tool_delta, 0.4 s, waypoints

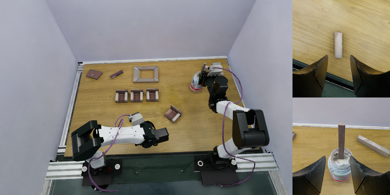R 318 771 642, -10 7 99, 100 -2 10, 44. L -56 893 313, -28 77 57, 90 1 43, 40. Camera 970, -2 85 53, 100 2 0

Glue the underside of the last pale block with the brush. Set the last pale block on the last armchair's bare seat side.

R511505499498504500501 L500500500500500500499
